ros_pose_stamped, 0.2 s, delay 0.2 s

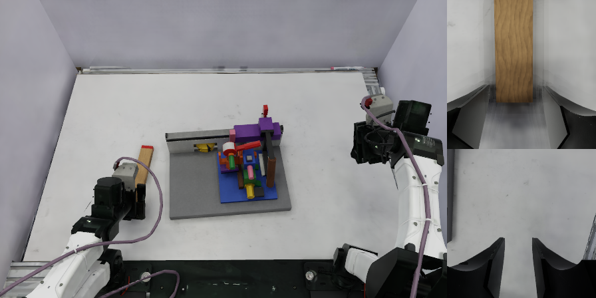R 276 -350 204, 63 12 -77, 19 -98 0, 31. L 210 281 23, 70 -7 -71, -11 -99 0, 61. Camera -168 9 954, 52 0 -86, -1 -100 0
right_pose: {position: {x: 0.2760, y: -0.3501, z: 0.2041}, orientation: {x: -0.935, y: -0.090, z: -0.340, w: 0.034}}
right_gripper: {position: 0.0314}
left_pose: {position: {x: 0.2098, y: 0.2811, z: 0.0234}, orientation: {x: 0.922, y: -0.052, z: 0.382, w: 0.019}}
left_gripper: {position: 0.0608}

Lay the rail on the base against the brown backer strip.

right_pose: {position: {x: 0.2761, y: -0.3501, z: 0.2042}, orientation: {x: -0.935, y: -0.090, z: -0.340, w: 0.033}}
right_gripper: {position: 0.0324}
left_pose: {position: {x: 0.2147, y: 0.2808, z: 0.0219}, orientation: {x: 0.919, y: -0.052, z: 0.390, w: 0.015}}
left_gripper: {position: 0.0599}
